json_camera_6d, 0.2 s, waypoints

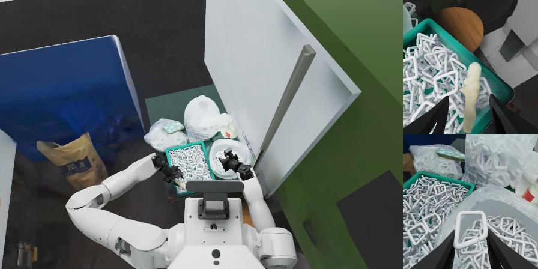R 125 137 1483, -52 -33 79, 81 -47 35, 38. L -131 283 1468, 61 64 47, -48 77 -43, 52. Camera 1509, 1 -53 -85
{"right": {"position": [0.125, 0.137, 1.483], "rotation": [-0.255, -0.821, -0.511, 0.813, -0.468, 0.346], "gripper": 0.038}, "left": {"position": [-0.131, 0.283, 1.468], "rotation": [0.635, -0.040, -0.772, -0.475, 0.768, -0.430], "gripper": 0.052}}

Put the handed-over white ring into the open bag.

{"right": {"position": [0.149, 0.131, 1.524], "rotation": [-0.200, -0.869, -0.453, 0.892, -0.353, 0.281], "gripper": 0.024}, "left": {"position": [-0.130, 0.286, 1.468], "rotation": [0.636, -0.041, -0.771, -0.473, 0.768, -0.432], "gripper": 0.054}}
